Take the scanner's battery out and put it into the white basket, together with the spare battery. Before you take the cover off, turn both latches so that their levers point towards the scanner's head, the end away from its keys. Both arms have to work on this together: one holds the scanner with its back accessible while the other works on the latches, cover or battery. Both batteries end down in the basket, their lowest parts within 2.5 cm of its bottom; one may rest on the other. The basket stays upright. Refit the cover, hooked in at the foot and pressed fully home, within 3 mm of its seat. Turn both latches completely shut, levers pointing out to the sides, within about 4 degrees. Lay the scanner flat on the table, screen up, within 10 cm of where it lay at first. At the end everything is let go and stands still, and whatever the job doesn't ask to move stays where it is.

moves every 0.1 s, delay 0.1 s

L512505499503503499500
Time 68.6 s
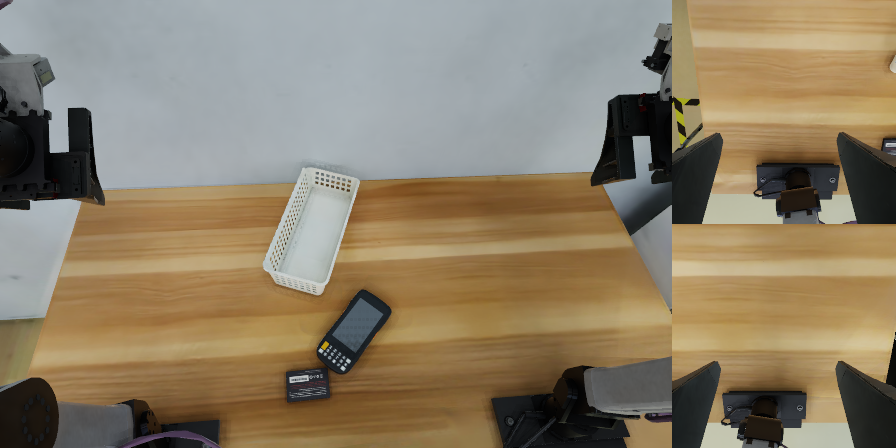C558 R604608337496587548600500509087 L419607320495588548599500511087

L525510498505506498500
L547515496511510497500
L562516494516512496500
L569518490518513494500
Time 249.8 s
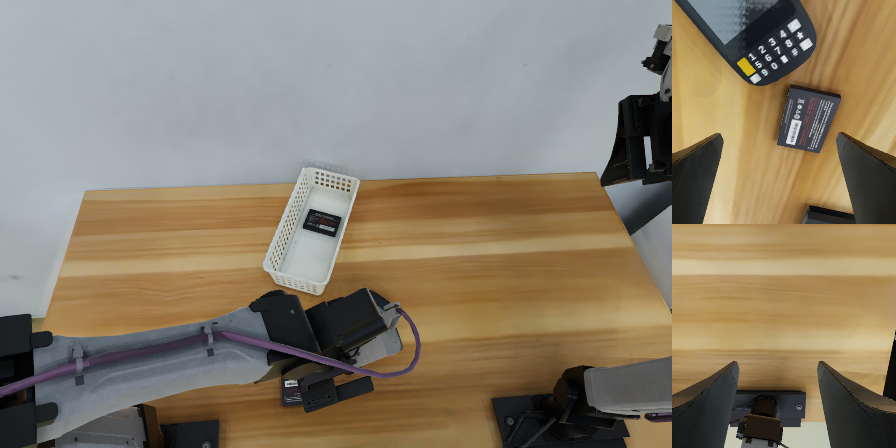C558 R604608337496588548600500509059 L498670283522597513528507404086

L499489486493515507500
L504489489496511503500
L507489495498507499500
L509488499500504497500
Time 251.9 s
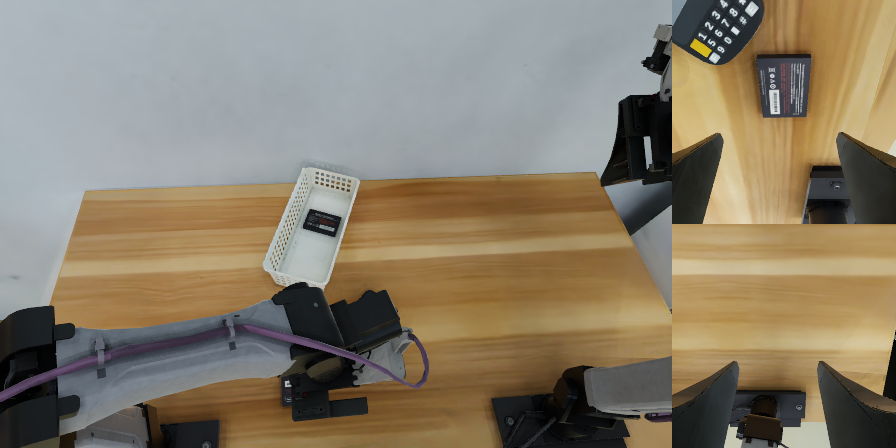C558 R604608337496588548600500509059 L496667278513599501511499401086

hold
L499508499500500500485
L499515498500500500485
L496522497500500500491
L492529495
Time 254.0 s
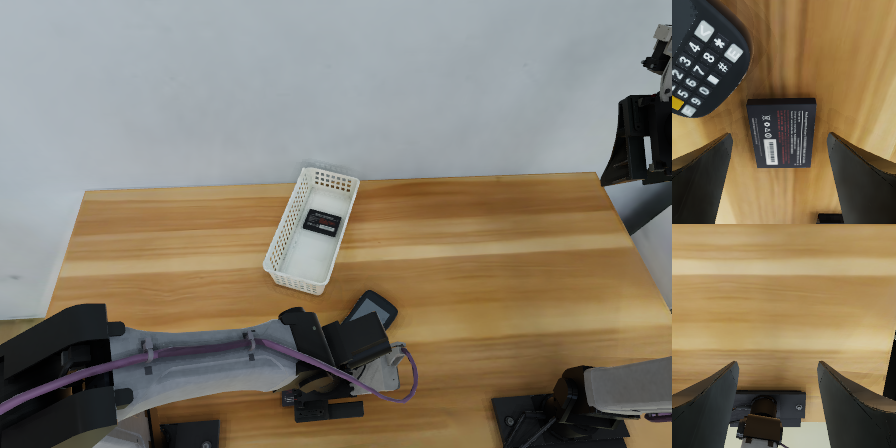C558 R604608337496588548600500509059 L497682277517598502510501400072

L489515496498498505500
L490512496498498504500
L494507498499498503500
L498503499
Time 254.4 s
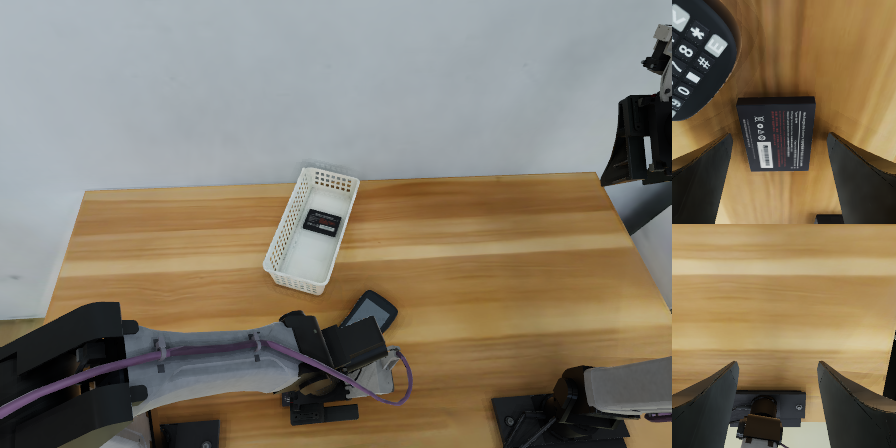C558 R604608337496588548600500509059 L495685276514599501510499401072

L499502500
L499502500
L499502500
L499502500
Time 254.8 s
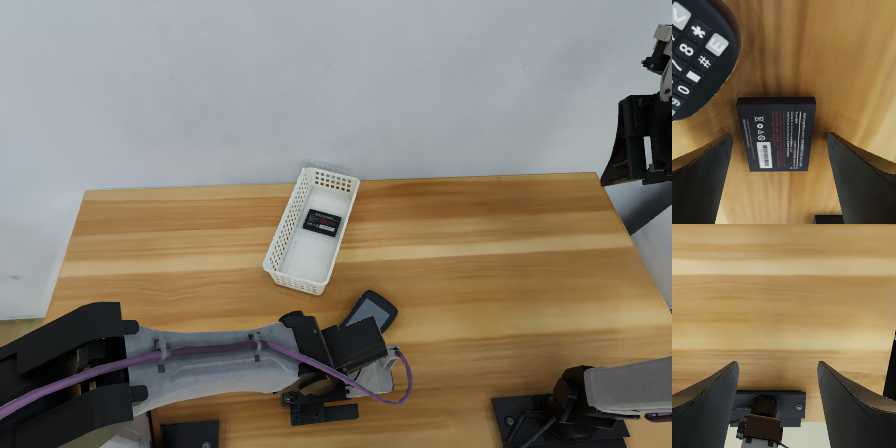C558 R604608337496588548600500509059 L495685276514599501511500401072

L499502500
hold
L499502500
L499502500
L499502500
L499502500
L499502500500500501460
L499502500500501501460
L499502499500501501460
L499502499499501501460
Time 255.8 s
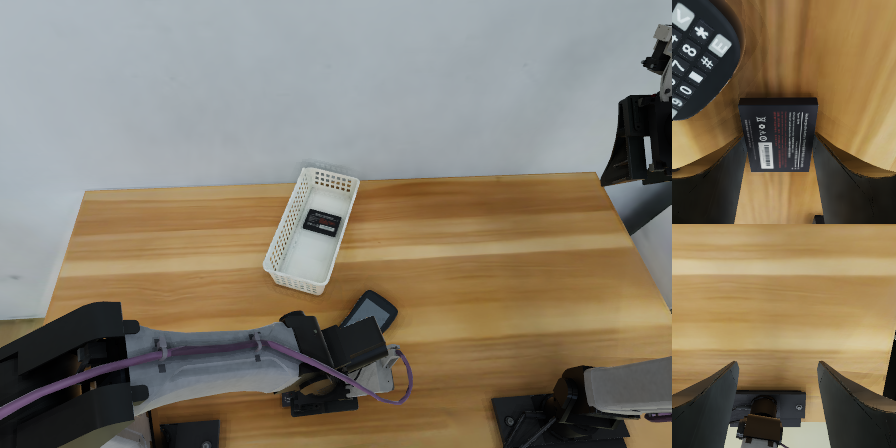C558 R604608337496588548600500509059 L495685276514599502512500401049

L498502499499501501460
L499502499499501501460
L499502499
L499502499
L499502499
L499502499
L499502499
L499502499
L499502499
L499502499
L499502499
L499502499
L499502499
L499502499
L499502499
L499489499
L499475499
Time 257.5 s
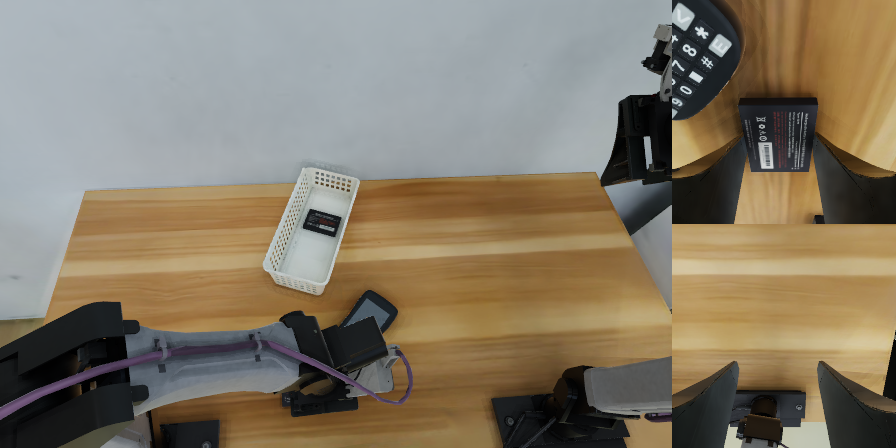C558 R604608337496588548600500509059 L495685276513599501512500401049

L501453510500502499490
L511433523502504493490
L516430546503508486490
L513437564504511483490
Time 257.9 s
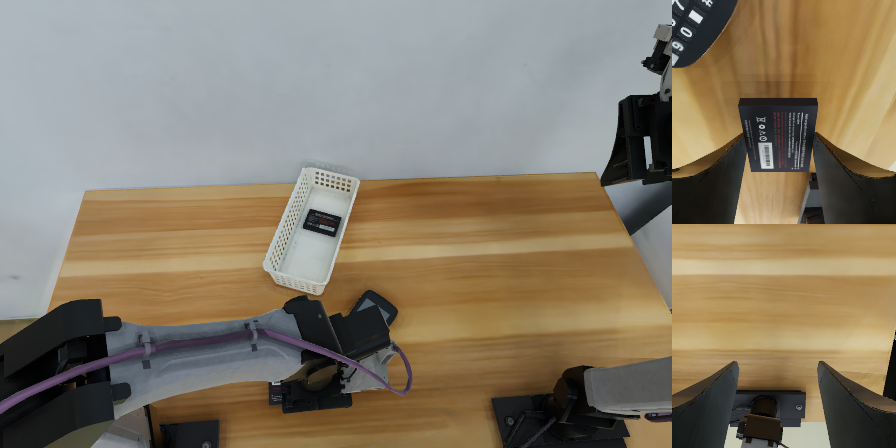C558 R604608337496588548600500509059 L491675277505600497512496401049

L506449573504516486490
L504456574503520488490
L508463576503523488490
L508467577503524488490
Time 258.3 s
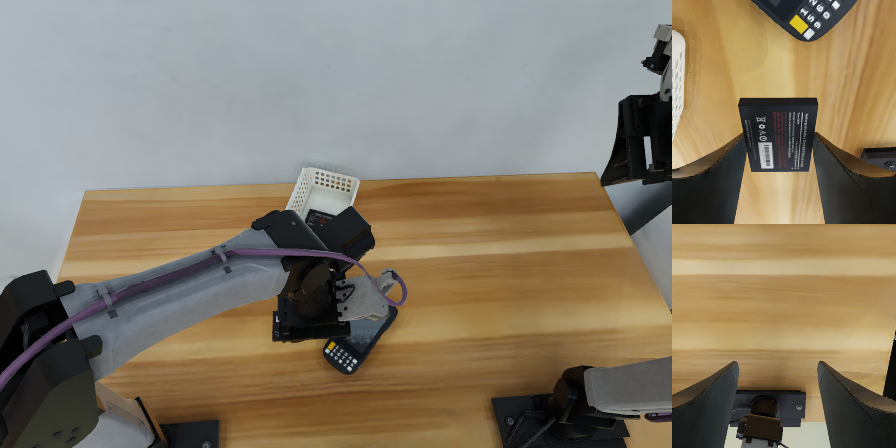C558 R604608337496588548600500509059 L491662300515599496506495400049

L510467577503525487490
L512467577504525487490
L512475568504522487490
L511483558505520488490
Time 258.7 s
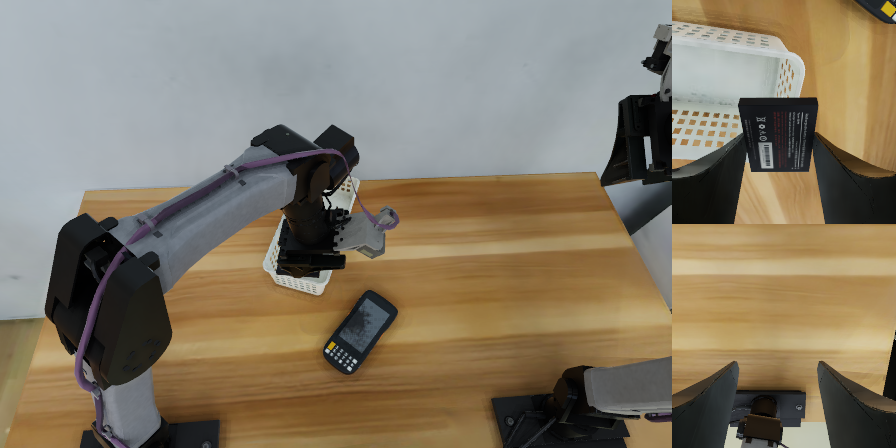C558 R604608337496588548600500509059 L492656325521597491489493401049

L508493535504515490490
L506499518504511492490
L505495507504507494490
L503492504503505495490
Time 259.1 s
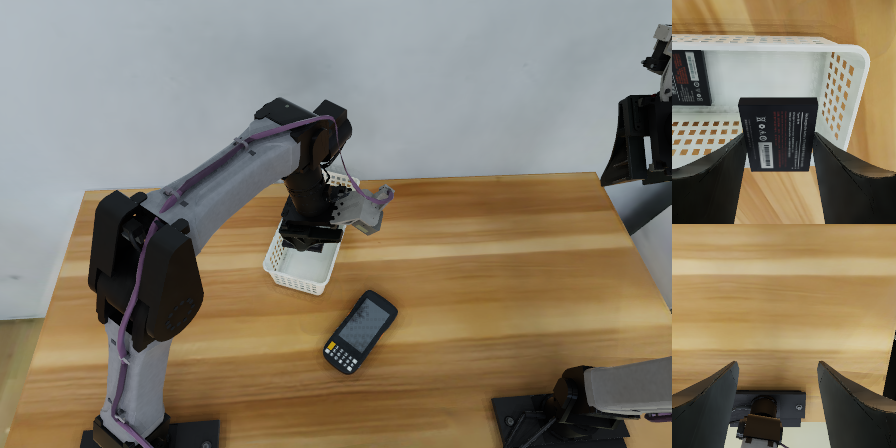C558 R604608337496588548600500509059 L493657335526596489477495403049

L500492501502504496490
L500491501502503497490
L500491501502503497490
L500490502502502497490
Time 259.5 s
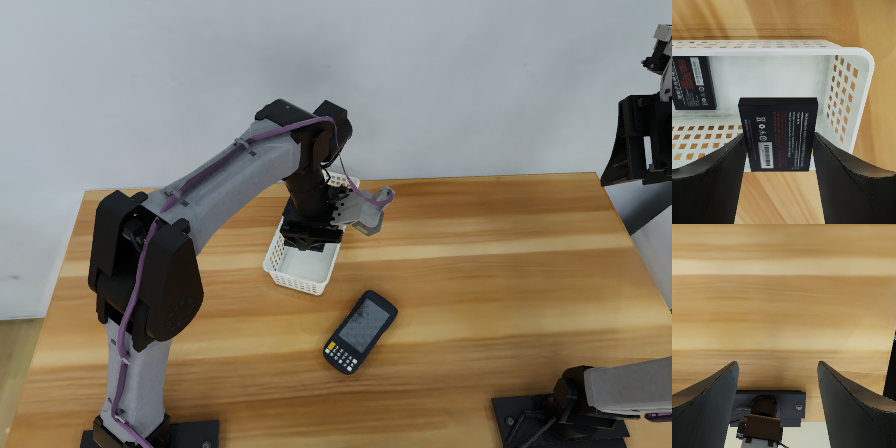C558 R604608337496588548600500509059 L494658335526596489475495403049

L500490502502502497490
L500491502502501497490
L500491502502500498490
L500491501
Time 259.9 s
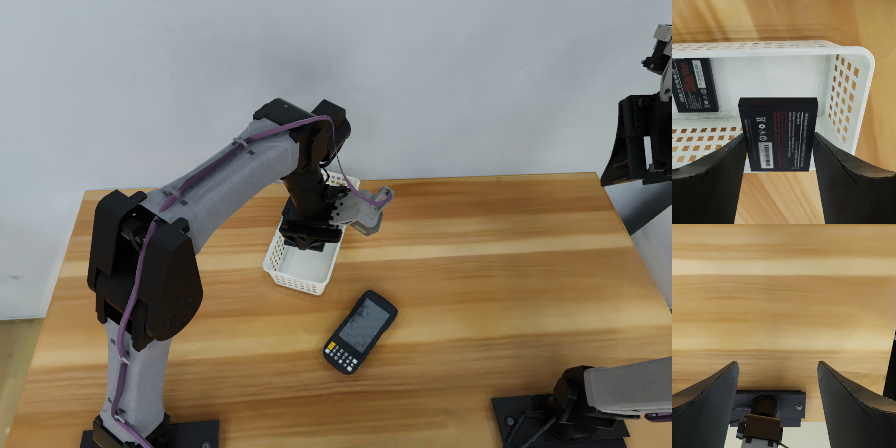C558 R604608337496588548600500509059 L494658336527595488473496404049

L500491501
L500491501
L500493501
L500495501
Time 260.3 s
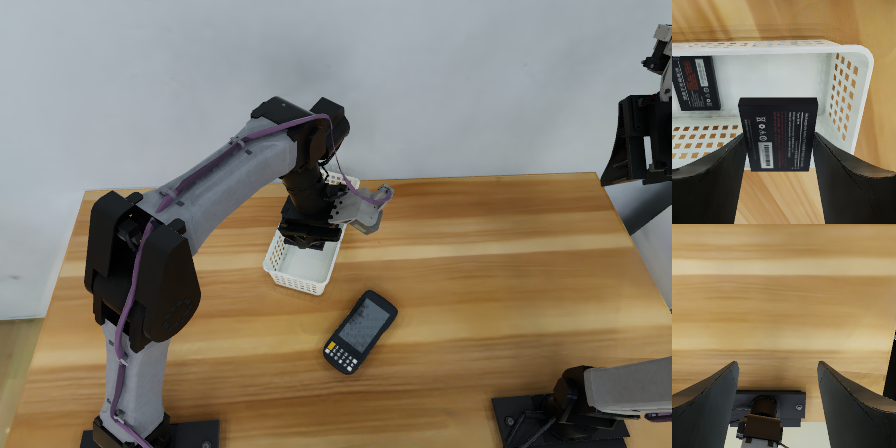C558 R604608337496588548600500509059 L494657336528595489473497404049

L501498501
hold
hold
hold
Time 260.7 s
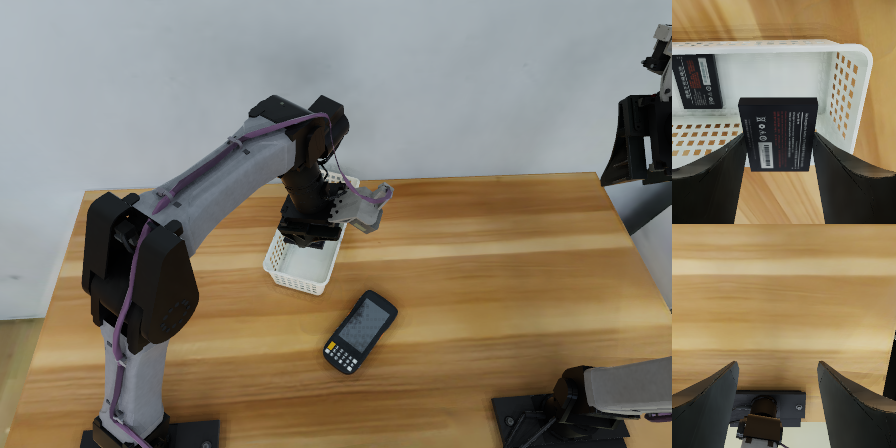C558 R604608337496588548600500509059 L494656336529595490473498404049

hold
hold
hold
hold
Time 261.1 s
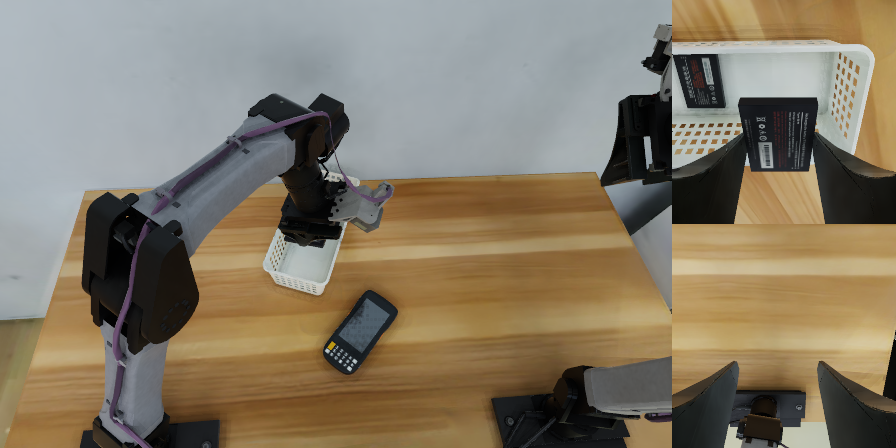C558 R604608337496588548600500509059 L494655336529595490473498404049

hold
L499508499
L499514499
L498525497
L496536493
L494540491497500502490
L494539491497500502490
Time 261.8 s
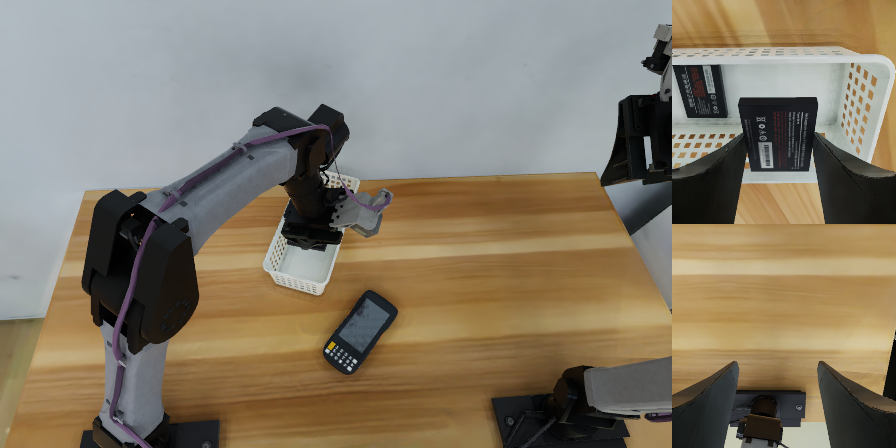C558 R604608337496588548600500509059 L495662337530595492473500404049

L495538492
L495540492
L495539492497500502490
L494538490496500502490
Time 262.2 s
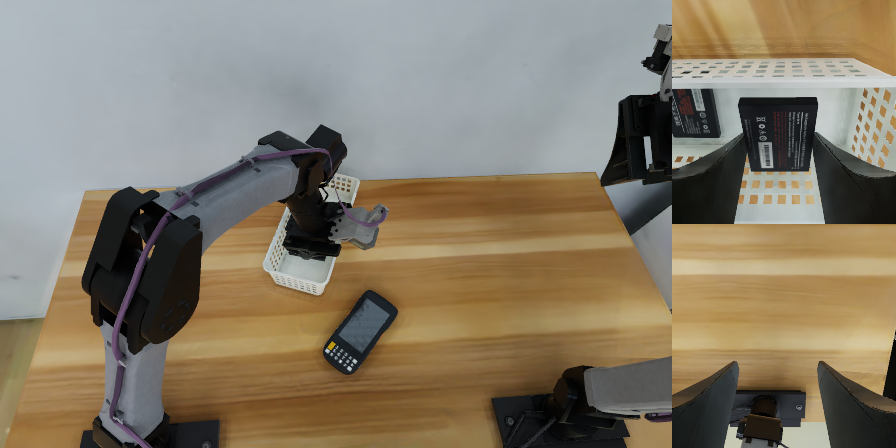C558 R604608337496588548600500509059 L495672337531595493473502404049

L494533490496500503490
L493530489495500503490
L494526490495500503490
L494523490495500503490
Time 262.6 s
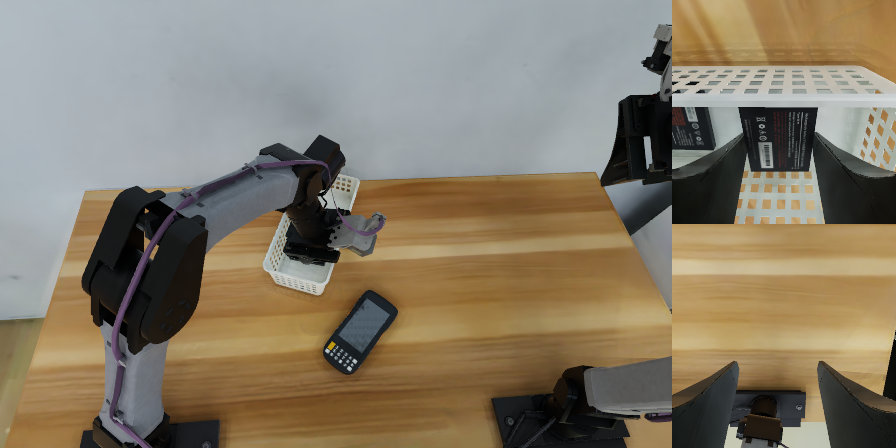C558 R604608337496588548600500509059 L495676337532595494473503404049

L494522490495500503490
L494522490494500503490
L494522490495500503490
L494521490495500503490
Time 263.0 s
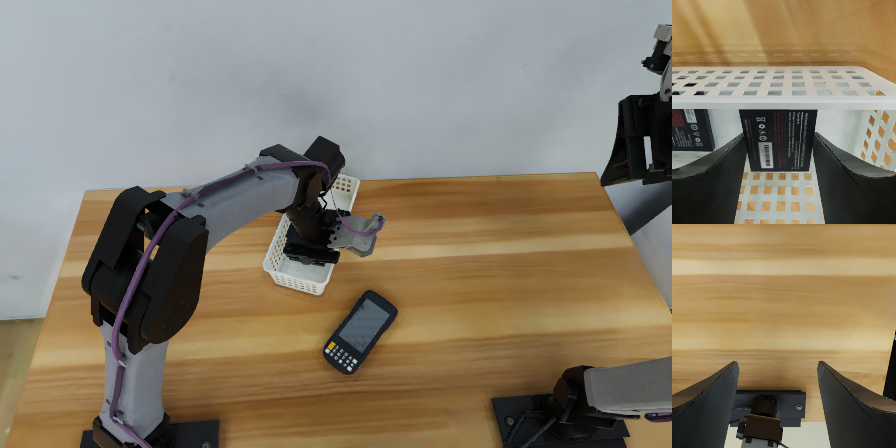C558 R604608337496588548600500509059 L495677337531595494473503404049

L494519491495500503490
L497512495497500502490
L499505498
hold
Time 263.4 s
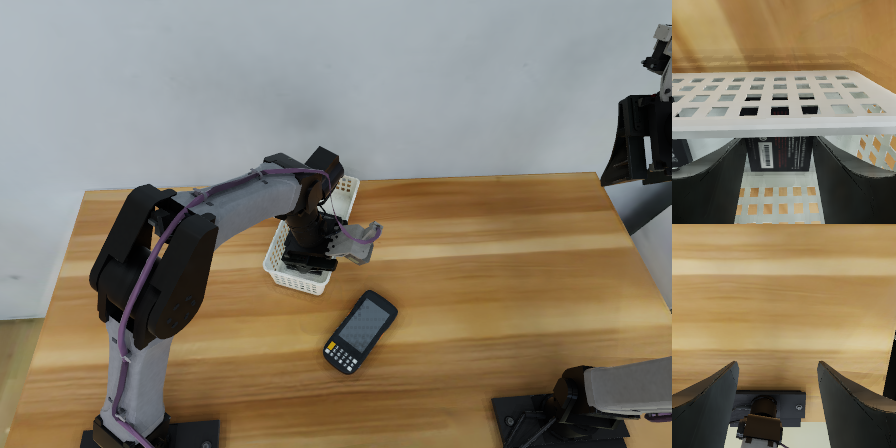C558 R604608337496588548600500509059 L493681335529595490473498404049

hold
L500499500500500500514
L500499500500500500510
L500499500500500500508
